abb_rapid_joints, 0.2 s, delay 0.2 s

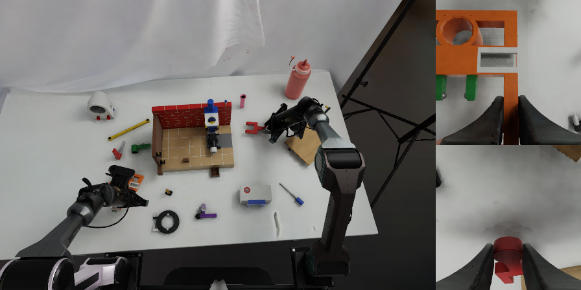R joints 2 132 -96 34 52 92, 482 -206 38, 18 44 -88, -92 39 0, 25. L joints 0 80 -27 -12 30 25, 221 280 60, 22 -8 -97, -28 -96 2, 11. Camera -7 -10 940, 42 0 -91, -3 -100 -1
T_ROB_R: MoveAbsJ [1.7,132.0,-95.8,34.2,52.5,92.4], vmax, fine, tool0;
T_ROB_R: g_MoveTo 25.1;
T_ROB_L: MoveAbsJ [0.0,79.9,-26.8,-11.7,29.9,24.9], vmax, fine, tool0;
T_ROB_L: g_MoveTo 10.9;

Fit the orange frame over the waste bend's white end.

T_ROB_R: MoveAbsJ [1.5,131.7,-97.3,34.0,54.2,93.1], vmax, fine, tool0;
T_ROB_R: g_MoveTo 0.0;
T_ROB_L: MoveAbsJ [0.0,78.5,-28.3,-10.2,31.4,23.7], vmax, fine, tool0;
T_ROB_L: g_MoveTo 0.0;
